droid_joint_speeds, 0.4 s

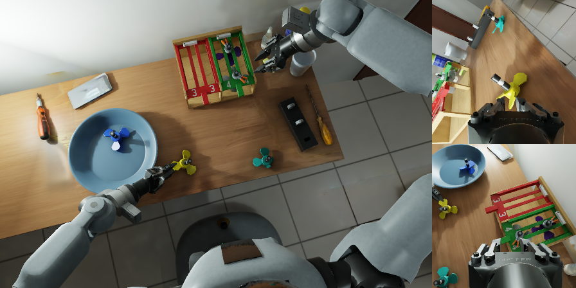R joints -119 -51 68 83 78 -22 -50, 563 -166 267, 15 48 -86, 95 -30 0, 36. L joints 80 -14 4 -114 23 -16 5, 354 140 42, 41 -75 -52, -58 23 -78, 21. Camera 160 34 1109, 22 -4 -97, -19 -98 0

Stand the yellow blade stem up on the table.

[0.00, 0.00, 0.00, 0.00, 0.00, 0.00, 0.00, 0.65, 0.03, 0.04, 0.00, 0.01, -0.01, -0.02, -0.05, 0.78]
